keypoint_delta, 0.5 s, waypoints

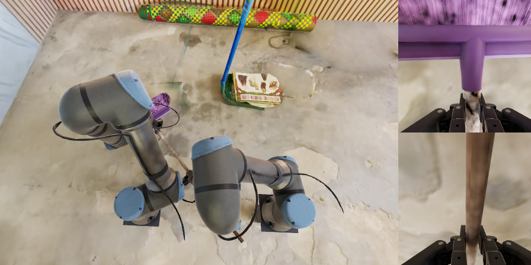R -53 1111 239, -31 87 38, -78 -1 -62, 20. L -254 1099 492, 12 99 9, 78 -15 61, 19. Camera 1183, 0 92 40, 100 0 0

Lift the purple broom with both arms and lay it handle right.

R490498586461501471499501489 L428499517475503498512497515
